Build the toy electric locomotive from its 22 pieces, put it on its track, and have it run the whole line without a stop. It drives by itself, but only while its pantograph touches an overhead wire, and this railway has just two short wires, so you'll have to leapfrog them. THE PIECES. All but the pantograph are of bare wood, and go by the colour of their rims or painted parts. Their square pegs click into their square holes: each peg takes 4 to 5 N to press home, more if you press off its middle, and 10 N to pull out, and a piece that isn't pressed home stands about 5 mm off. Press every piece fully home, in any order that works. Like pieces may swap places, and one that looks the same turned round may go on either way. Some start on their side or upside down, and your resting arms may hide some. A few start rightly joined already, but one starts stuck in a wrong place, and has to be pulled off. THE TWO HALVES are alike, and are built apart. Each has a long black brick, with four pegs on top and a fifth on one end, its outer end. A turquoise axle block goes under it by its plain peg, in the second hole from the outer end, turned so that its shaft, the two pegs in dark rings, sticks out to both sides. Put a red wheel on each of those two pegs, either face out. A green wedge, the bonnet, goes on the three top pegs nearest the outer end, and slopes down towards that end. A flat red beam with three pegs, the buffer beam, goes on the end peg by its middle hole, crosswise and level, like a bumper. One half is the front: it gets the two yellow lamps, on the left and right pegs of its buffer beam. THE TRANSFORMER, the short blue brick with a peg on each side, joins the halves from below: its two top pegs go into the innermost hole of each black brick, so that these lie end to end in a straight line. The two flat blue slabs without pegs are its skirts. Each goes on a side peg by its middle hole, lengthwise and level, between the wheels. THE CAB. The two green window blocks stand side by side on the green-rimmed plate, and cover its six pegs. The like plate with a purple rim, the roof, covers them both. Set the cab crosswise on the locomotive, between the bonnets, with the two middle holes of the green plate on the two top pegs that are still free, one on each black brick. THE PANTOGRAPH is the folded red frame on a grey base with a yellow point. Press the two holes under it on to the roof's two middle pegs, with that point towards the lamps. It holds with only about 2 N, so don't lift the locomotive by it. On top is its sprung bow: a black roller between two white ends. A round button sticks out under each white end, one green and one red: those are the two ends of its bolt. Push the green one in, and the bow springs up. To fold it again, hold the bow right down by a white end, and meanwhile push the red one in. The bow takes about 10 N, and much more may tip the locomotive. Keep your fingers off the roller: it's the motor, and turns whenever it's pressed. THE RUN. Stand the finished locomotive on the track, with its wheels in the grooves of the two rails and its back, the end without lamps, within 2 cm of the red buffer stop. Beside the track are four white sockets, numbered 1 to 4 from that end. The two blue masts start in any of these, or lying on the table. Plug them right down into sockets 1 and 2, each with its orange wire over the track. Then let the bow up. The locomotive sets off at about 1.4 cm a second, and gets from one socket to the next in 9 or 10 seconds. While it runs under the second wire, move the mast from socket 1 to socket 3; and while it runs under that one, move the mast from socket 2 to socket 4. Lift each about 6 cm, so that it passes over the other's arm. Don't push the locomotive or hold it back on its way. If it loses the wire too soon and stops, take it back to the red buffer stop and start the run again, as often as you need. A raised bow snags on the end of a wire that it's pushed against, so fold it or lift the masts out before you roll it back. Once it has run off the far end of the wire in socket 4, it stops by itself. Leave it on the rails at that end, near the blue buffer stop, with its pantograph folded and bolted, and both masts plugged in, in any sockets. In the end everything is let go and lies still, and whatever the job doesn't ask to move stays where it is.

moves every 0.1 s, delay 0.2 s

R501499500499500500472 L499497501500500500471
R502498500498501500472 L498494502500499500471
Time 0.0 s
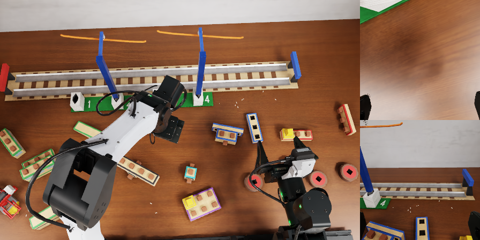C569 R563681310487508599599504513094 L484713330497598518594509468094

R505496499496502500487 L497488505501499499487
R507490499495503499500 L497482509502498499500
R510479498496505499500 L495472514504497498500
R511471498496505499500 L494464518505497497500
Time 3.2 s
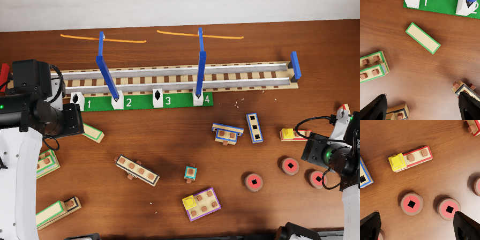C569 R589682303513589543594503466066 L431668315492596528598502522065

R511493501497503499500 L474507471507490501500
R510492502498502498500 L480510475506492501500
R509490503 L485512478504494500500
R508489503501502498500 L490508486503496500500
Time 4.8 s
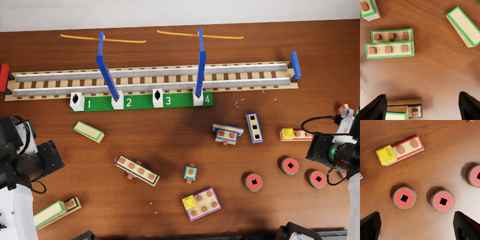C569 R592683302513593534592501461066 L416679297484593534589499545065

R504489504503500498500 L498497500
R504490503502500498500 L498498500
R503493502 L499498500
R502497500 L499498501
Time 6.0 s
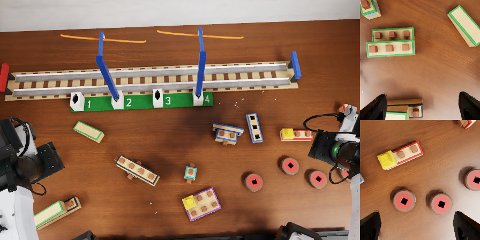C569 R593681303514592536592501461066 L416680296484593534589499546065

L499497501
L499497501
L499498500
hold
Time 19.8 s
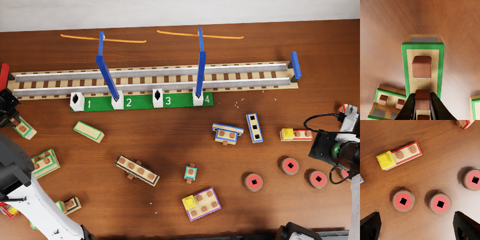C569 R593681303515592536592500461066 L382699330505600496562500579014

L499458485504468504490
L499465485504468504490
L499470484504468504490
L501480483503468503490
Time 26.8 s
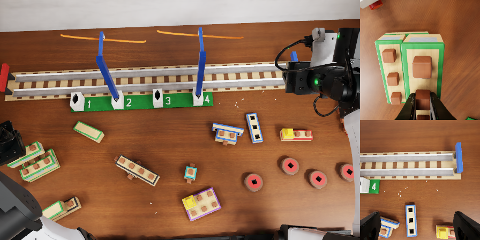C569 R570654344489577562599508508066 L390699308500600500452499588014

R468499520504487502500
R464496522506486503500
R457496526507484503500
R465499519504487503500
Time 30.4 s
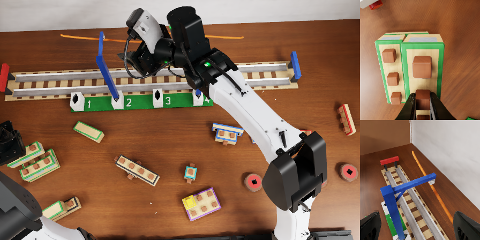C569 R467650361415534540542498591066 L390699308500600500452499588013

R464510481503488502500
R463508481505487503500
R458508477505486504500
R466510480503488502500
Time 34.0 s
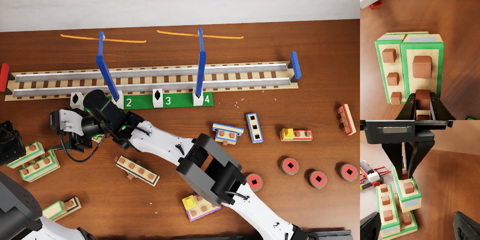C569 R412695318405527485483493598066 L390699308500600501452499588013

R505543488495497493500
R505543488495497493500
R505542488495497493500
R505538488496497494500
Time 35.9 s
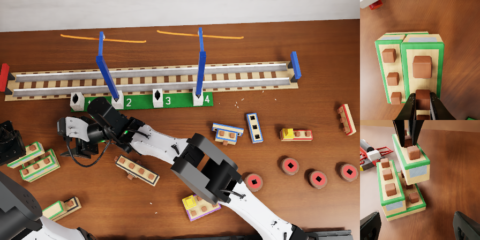C569 R414706317407533484482498598066 L390699308500600501452499588013

R503526489497497496500
R503526489497497496500
R503526489497497496500
R503524490497497496500
R503517492498498497500
R502507496
hold
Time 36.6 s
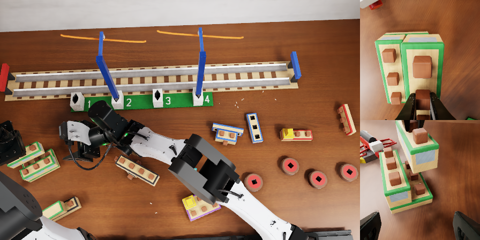C569 R414712315408535481480501598066 L390699308500600501452499588013

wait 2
L502501501
L504502503
L506503504499499499490
L507503505
L505503504
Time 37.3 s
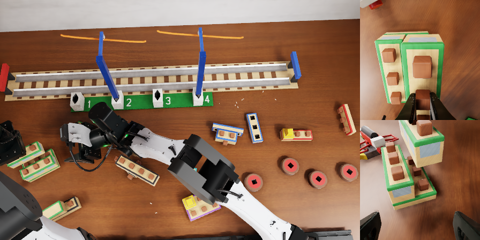C569 R415713314409536481480502598066 L390699308500600501452499588013

L503503502
L501503501
L501503501
L501503501
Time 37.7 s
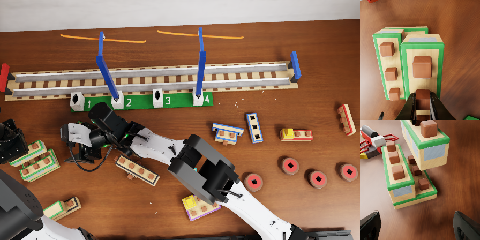C569 R415713314409536480480502598066 L392699309500600501451499587013

L501503501
L501503501
L501503501
L501503501
L501503501
L500503500
L500503500
L500503500
L500503500
L500503500
L500503500
L500502500
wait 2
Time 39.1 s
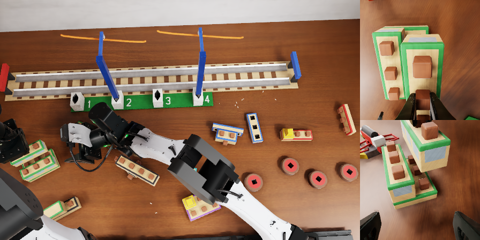C569 R415713314409536480480502598066 L392700309500600500451500587013

hold
L500503500
L500506500
L500510500499500499490
L501513499
L502515497497500498490
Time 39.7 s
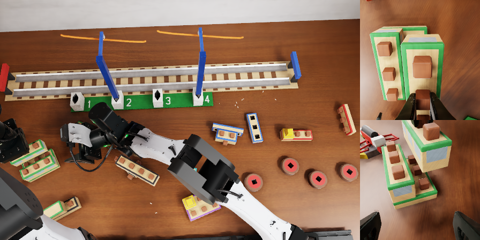C569 R415713314409536480480502598066 L391700310500600500451499587013

L503512496
L503513495
L503513495
L504515494497500498490
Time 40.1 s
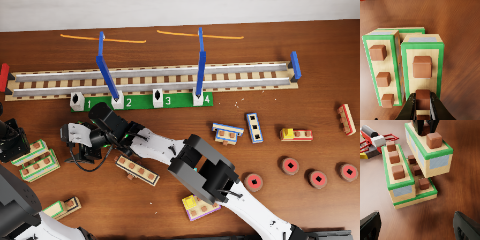C569 R415713314409536480480502598066 L391703311500600500451500587013

L506515492496500498490
L505513492497500498490
L505510492497500498490
L505508492497500498490
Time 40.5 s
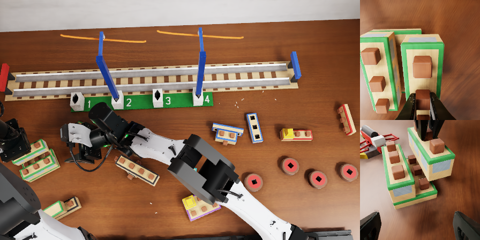C569 R415713314409536480480502598066 L390704311500600500451500587013

L505508492497500498490
L505508492497500498490
L505508492497500498490
L505508492497500498490
L504506494
L502504496
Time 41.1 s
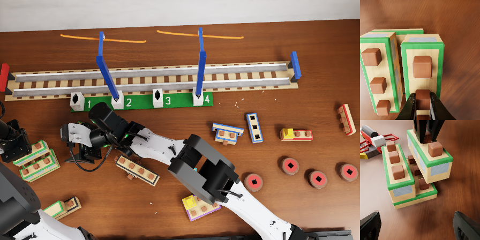C569 R415713314409536480480502598066 L391705311501600499451501587013

L501502498
L501501498
L501501498
L501501498
L501501498
L501501498
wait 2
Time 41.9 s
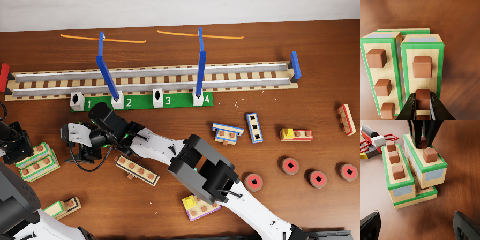C569 R415713314409536480480502598066 L392707310502600498451503587013

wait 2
L500499498
L500499497499500500490
L500498497498500500490
L499498497
L499498498
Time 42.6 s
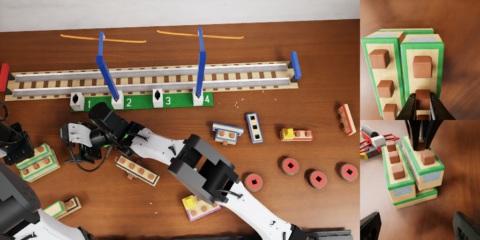C569 R415713314409536480480502598066 L392707309502600497451504587013

L499498500
L499498500
L499498500
L499498500
L499498500
L499498500
L499498500
L499498500
L499498501
L499498501
L499498501
L499498501
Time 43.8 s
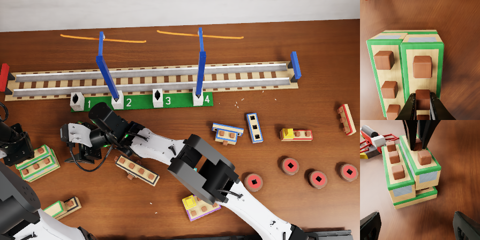C569 R415713314409536480480502598066 L392707308502600495451505587013

L499498502
L499498502
L499498502
L499498502
L499498502
L499499503
L499499502
L499499502
L499499502
L499499502
L499499502
L499499502
L499499502
L499499502
L499499502
L499499502
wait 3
L500502500499501500490
L500503500
L500505499
L501507498498501499490
L502508497497500498490
L502509497497500498490
L501507498
L501506497
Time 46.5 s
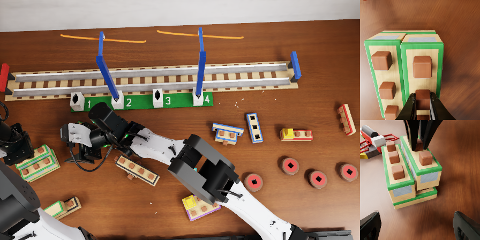C569 R415713314409536480480502598066 L392708309502600495451506587013

L501506497
L501505497
L501504497
L501505497
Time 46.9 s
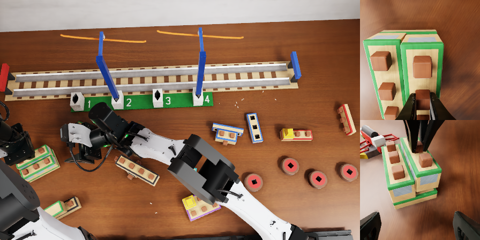C569 R415713314409536480480502598066 L392708309503600494451506587013

L501505498
L501505497
L501504497
L501504497
L501504497
L501504498
L501504498
L501505497
L501506497498501499490
L501507496497501498490
L501508496497501498490
L501507498
L501505498
L501505498
L501505497
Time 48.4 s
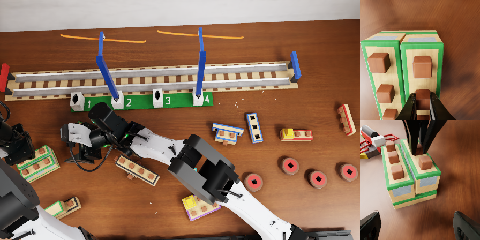C569 R415713314409536480480502598066 L392709309503600493451507587013

L501505497
L501505498
L501505498
L501505498
L501505498
L501505497
L501505497
L501504497
L501504497
L504512494498500498490
L507519491498500497490
L512526486497500495490
L516533483496500494490
L519538480495500492490
L522542477494500490490
L522540478493500490490
L521537479492500489490
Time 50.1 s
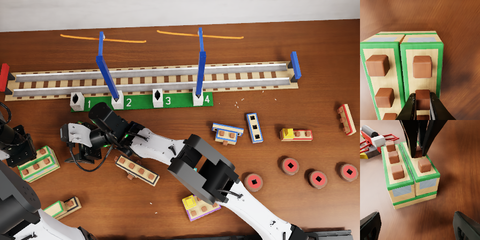C569 R415713314409536480480502598066 L392710308501600497451503587013

L521537479491500489490
L521537480491500489490
L514525486494500492490
L508513492497500495490
L505506495499501498490
L501496499502501500490
L502497499
L502497499
L502497499
L502497499
L502497499
L502497499
L502497499
L502497499
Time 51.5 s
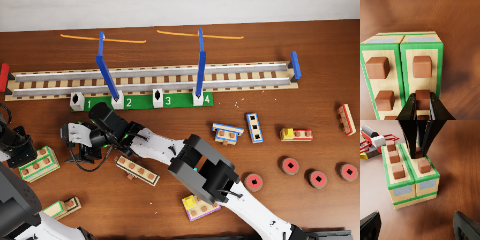C569 R415713314409536480480502598066 L392710308500600498451502587013

L501497498
L501497498
L501497499
L501497498
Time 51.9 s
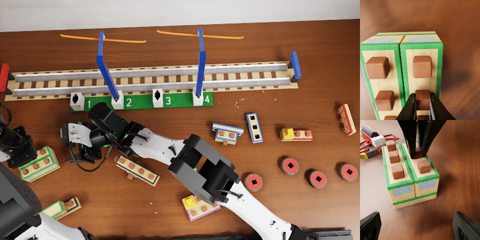C569 R415713314409536480480502598066 L392710308500600499452501588013

L501497498
R499497500500500501484 L501497499
R499494501500500501484 L501497499
R498488502501500502493 L501497499
R496481502502500504500 L501497499
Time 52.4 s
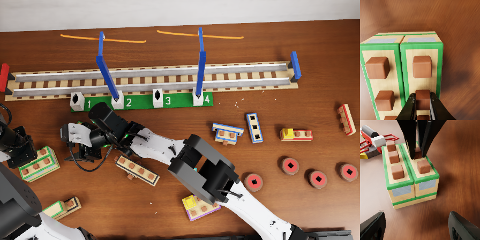C569 R415713314409536480480502598054 L393710308500600499453501588013

R495473503503500505500 L500497499
R494466504504500506500 L500498498
R492457505505500508500 L500498498
R491450505506500509500 L499498498
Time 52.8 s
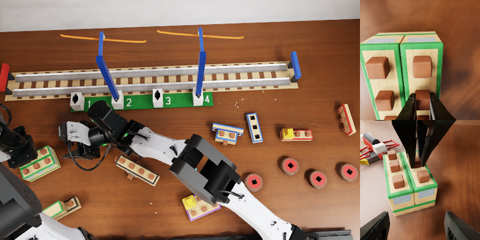C569 R414709314408534481480500598051 L393710308501600499453501588013

R491453505506500509500 L498498499
R492450505506500510500 L498498499500499501519
R493449504506500510500 L498498499500498501519
R493448504506500510500 L498498499500498501515
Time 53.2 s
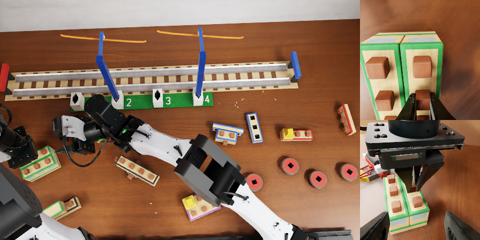C569 R413697315406529482480494598051 L393710308501600500453501588015

R494443504507500511500 L498497499
R495440503507500511500 L498495499500499501500
R496453502505500509500 L498495499
R500457506504501507500 L497490500501500502500
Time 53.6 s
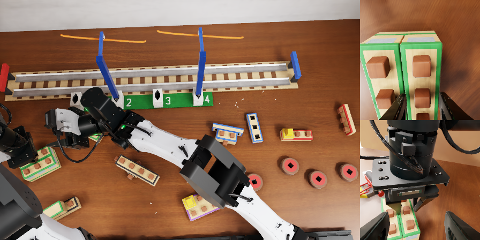C569 R412684316404522484481488597051 L393710308501600500453500588031

R504459510503503506500 L497487501502500503500
R512461519502506503500 L497483501
R518460526500509502500 L497482501500500502500
R522463533500511501500 L496482502
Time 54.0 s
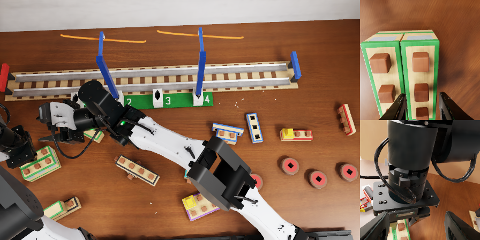C569 R412673316403518484481483597051 L393707308499600502453498588031

R527471539498514499500 L494483505500500502500
R529482540496515497500 L494485505499500501500
R531489539494516495500 L494486505
R522498530495512496500 L494490506
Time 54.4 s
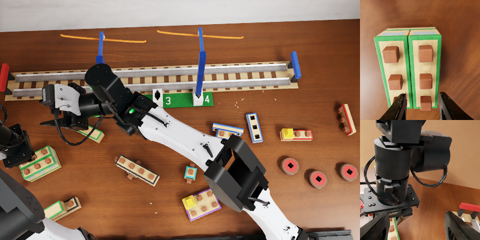C569 R419660323402517492489482598051 L394703307500600500453500588031

R524500530495513495500 L495495505
R529503530494513494500 L496498503
R535500534493515494500 L496498503
R528498530495513496500 L496498503
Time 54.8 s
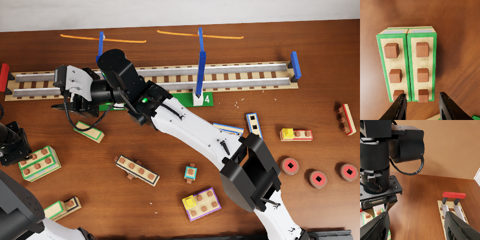C569 R427656330402521502499486599051 L393701308500600500453500588031

R529498528495514496500 L496498503
R532503525494514495500 L496498503
R538504528492515494500 L496498503
R530504526494513495500 L497500503
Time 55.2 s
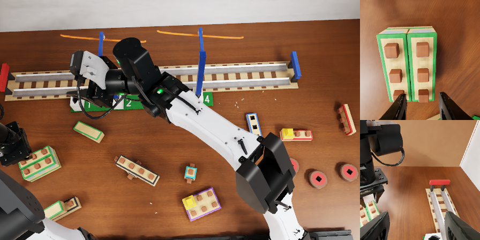C569 R437653337404526512510490599051 L393700308500600500453500588031

R532503526495514495500 L498502501
R535506523494514495500 L499504500
R541507524492516494500 L499504500
R533505522494513495500 L499504500
